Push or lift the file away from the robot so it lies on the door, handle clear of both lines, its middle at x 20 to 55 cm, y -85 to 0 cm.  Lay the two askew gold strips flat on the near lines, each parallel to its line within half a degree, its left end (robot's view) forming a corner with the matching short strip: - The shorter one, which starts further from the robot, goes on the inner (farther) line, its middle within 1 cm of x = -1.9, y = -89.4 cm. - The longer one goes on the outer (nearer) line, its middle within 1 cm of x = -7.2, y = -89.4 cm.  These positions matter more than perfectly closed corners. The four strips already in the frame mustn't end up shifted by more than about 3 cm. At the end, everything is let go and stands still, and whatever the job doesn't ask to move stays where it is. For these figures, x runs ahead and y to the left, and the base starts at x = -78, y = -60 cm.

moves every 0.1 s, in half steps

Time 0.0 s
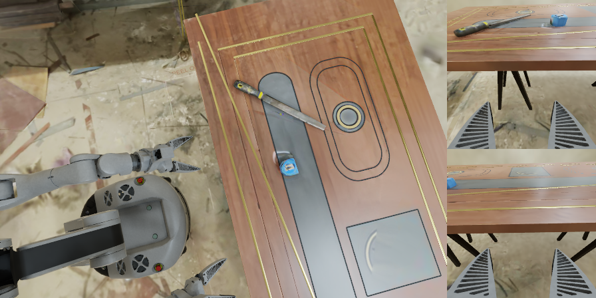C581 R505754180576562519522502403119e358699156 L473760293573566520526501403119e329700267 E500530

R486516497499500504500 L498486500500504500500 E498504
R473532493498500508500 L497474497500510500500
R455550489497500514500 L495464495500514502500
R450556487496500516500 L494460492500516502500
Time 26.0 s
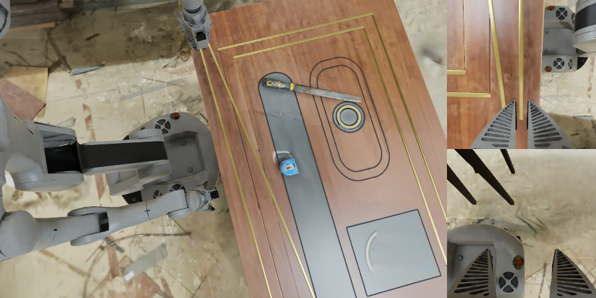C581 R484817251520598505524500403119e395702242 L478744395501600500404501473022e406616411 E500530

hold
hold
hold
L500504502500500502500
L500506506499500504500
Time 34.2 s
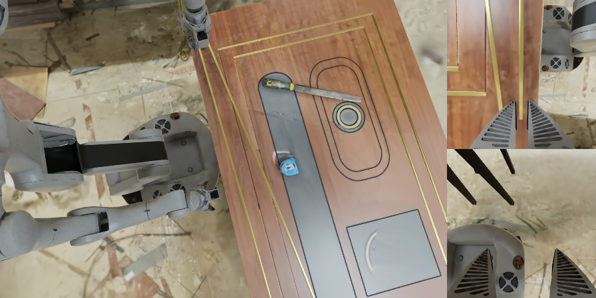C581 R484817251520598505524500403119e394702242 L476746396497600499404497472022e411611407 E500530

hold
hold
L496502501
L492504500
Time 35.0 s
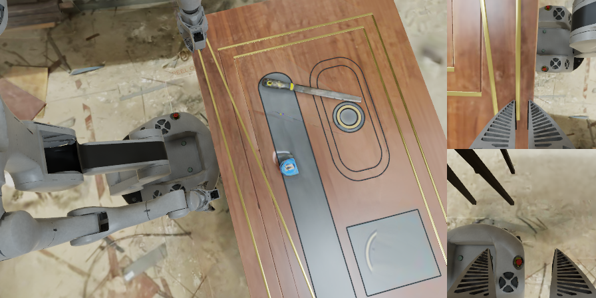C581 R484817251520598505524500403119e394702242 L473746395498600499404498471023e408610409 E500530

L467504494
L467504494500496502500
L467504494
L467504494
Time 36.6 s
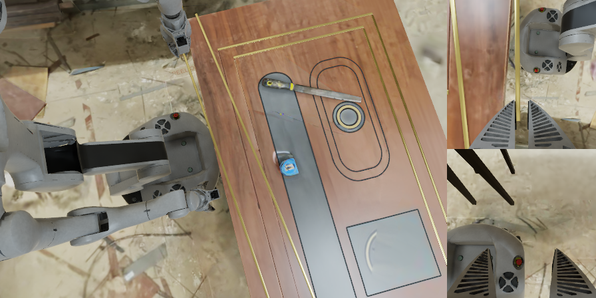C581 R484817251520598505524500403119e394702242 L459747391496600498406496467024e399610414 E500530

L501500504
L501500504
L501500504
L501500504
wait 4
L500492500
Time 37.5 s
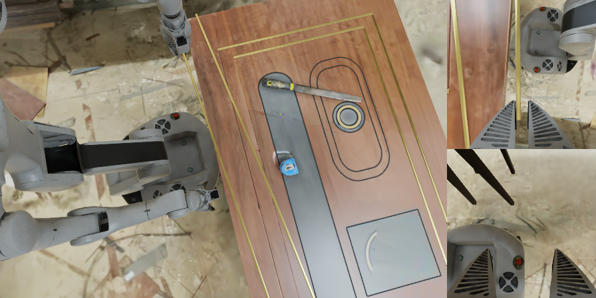C581 R484817251520598505524500403119e394702242 L459746391497600499406497467024e399610414 E500530

L500482500
L505470512
L511460523
L522466543500498498500
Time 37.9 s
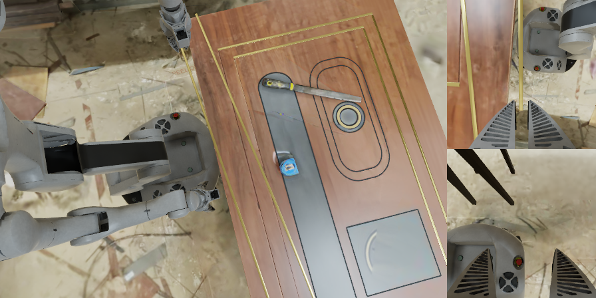C581 R484817251520598505524500403119e394702242 L461740395497600499406497466024e397607414 E500530

L529474557
L530478563500496498500
L519488538
L519496538
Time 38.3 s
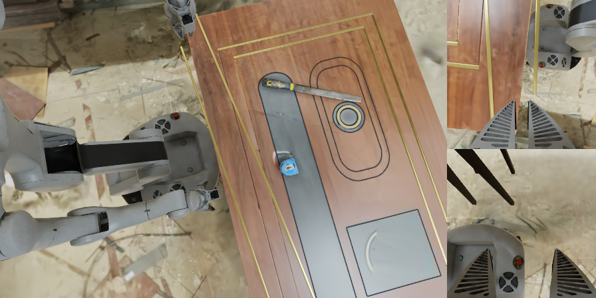C581 R484817251520598505524500403119e394702242 L465737406498600500407498464024e397606414 E500530

L526498552500498500500
L532498564
L520498536
L517506533499500498500
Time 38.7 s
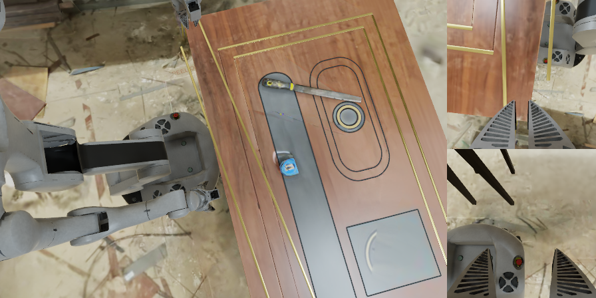C581 R484817251520598505524500403119e394702242 L470737415498600501407499463024e399607413 E500530

L521512538e521500491
L520514542500498498500e526500488
L523506531
L519504523
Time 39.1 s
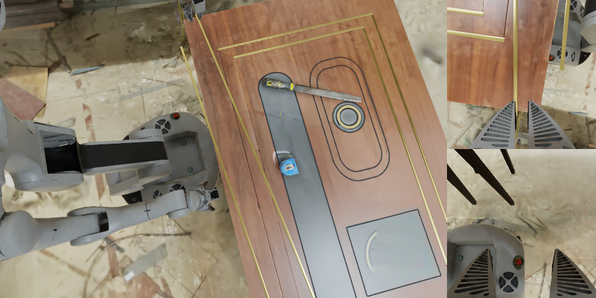C581 R484817251520598505524500403119e394702242 L473739425500600501408500462024e402607412 E500530

L508506508
L506510501
L506512500
L506514501
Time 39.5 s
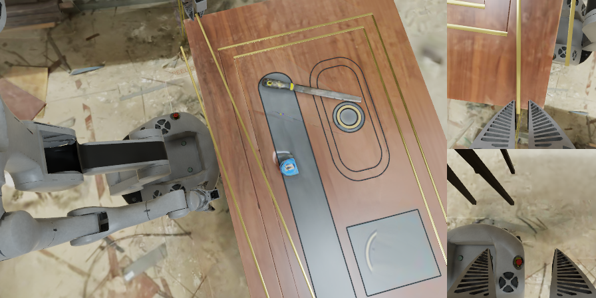C581 R484817251520598505524500403119e394702242 L474741427499600501408500462024e404608411 E500530

L506512500
L506510500
L507508498
L507508498
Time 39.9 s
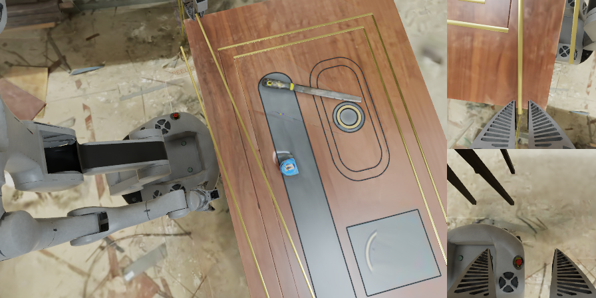C581 R484817251520598505524500403119e394702242 L475743428499600501408500462024e406610410 E500530

L507508498e515498491
L507506498e512496493
L511498499
L508496494
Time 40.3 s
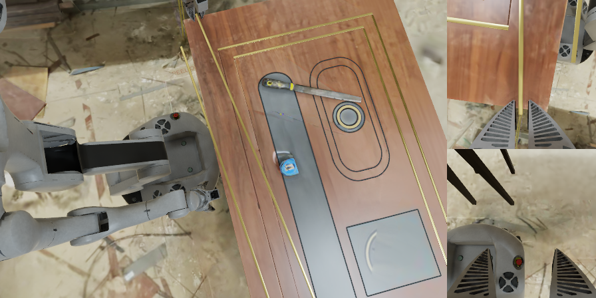C581 R484817251520598505524500403119e394702242 L475744429499600501408500462024e407610409 E500530

L506498493
L506498493
L506498493
L505498495
hold
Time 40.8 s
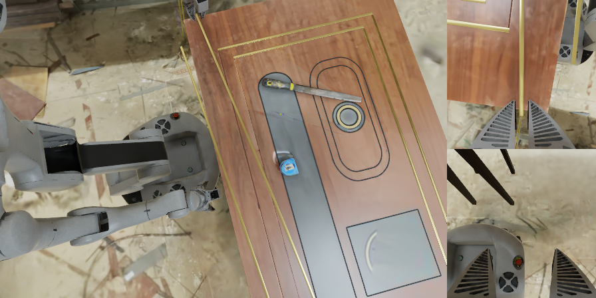C581 R484817251520598505524500403119e394702242 L475744428500600501408500462024e407609409 E500530

hold
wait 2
L500506500500500502500
L500510498497500505500
L499512498496500507500
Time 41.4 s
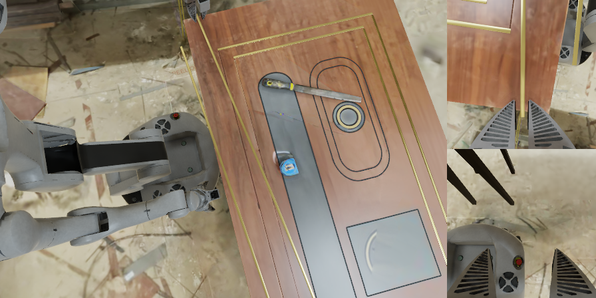C581 R484817251520598505524500403119e394702242 L476744428499600500408499462024e409610408 E500530

L498510500
L496510499
L496508499
L498506500
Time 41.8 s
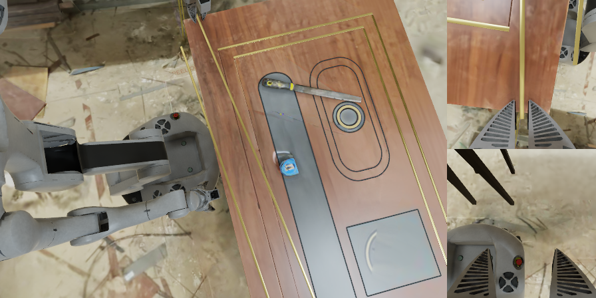C581 R484817251520598505524500403119e394702242 L476746428497600499408496462024e411612407 E500530

L500506500
L500508500
L500500500
hold
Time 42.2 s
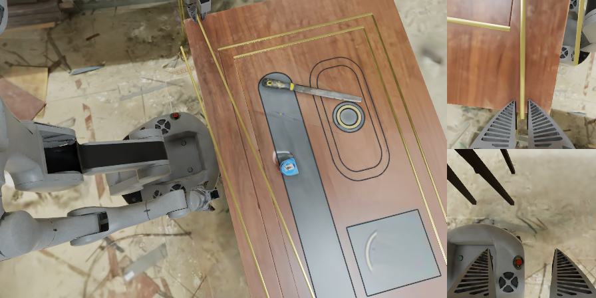C581 R484817251520598505524500403119e394702242 L476746428497600499408497462022e411612407 E500530

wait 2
L494502499
L490504498
L486504499
L480502499502496500500
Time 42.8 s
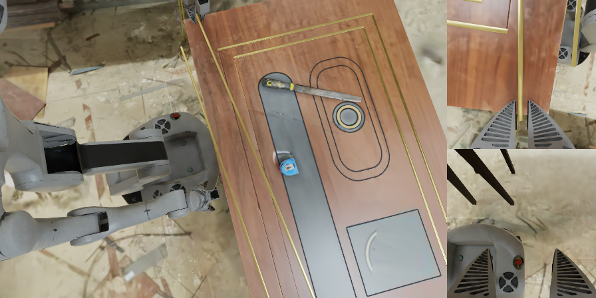C581 R484817251520598505524500403119e394702242 L475746427497600498408497462023e410611408 E500530

L476502498
L476502498
L477502500
L477502500500496502500
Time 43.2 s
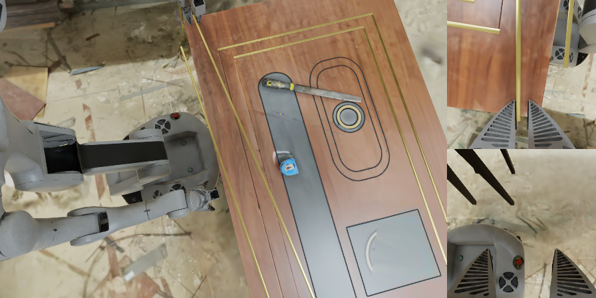C581 R484817251520598505524500403119e394702242 L472746425497600498408497461023e406610410 E500530

L477504500
L478504499
L476502496502496500500
L474504498
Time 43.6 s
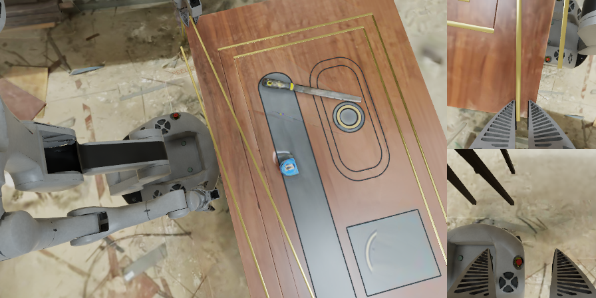C581 R484817251520598505524500403119e394702242 L468746424498600498409497459024e403609412 E500530

L475504500e491490504
L479504501e496492501
L480502499
L484502500
